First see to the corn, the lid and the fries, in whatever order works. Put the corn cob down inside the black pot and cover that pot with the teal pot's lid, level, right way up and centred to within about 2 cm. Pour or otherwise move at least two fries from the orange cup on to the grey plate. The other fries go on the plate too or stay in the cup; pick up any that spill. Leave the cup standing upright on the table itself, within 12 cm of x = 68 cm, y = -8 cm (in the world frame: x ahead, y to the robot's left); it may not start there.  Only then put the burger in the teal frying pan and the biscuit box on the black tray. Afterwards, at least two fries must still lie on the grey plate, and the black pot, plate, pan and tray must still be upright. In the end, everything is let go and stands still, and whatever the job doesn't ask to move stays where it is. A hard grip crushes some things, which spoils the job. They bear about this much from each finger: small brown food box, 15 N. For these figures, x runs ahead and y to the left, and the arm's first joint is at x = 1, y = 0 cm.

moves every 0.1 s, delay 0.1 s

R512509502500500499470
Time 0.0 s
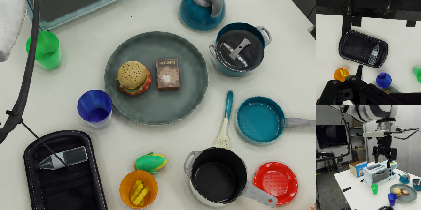C568 R436626302485599492441497581088e348547241

R524518504499501499470
R530522505499501499473
R536529504498501499483
R540533504498501498492
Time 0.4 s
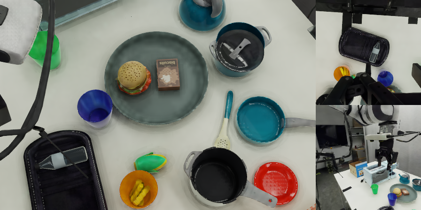C568 R441632303485599492442498581057e352547243

R542534504498501497500
R534525503498501498500
R533525503498501498500
R534527503498501497500
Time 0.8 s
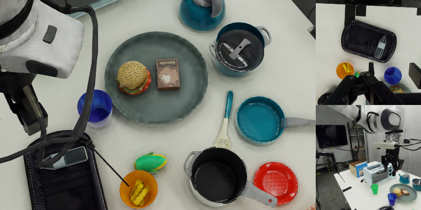C568 R450642304486599491443500582058e361547248

R537531504498501497500
R531525503498501498500
R532527503498501498500
R534529503498502497500
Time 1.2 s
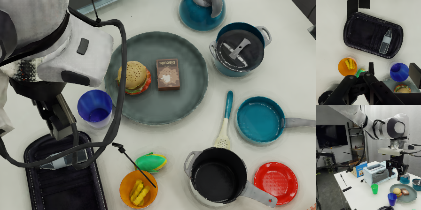C568 R457651305487599490443501582058e368548252

R537533504498502497500
R530526503498502497500
R531528503498502497500
R533530504498502497500
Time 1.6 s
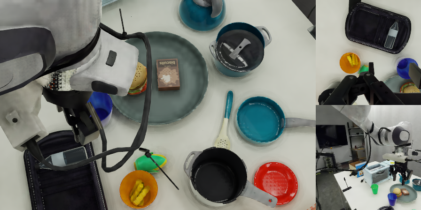C568 R464660306489599489444503583058e376550256

R536534504498502497500
R530527503498502497500
R531530503498503497500
R532532503498503497500
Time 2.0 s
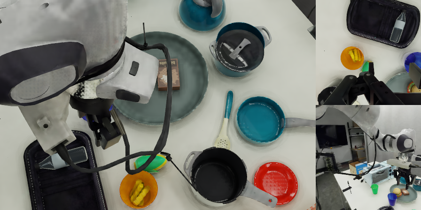C568 R471670307490599488445505583058e384553260

R535535503498503497500
R530528502498502497500
R530531503497502497500
R531533504497502497500
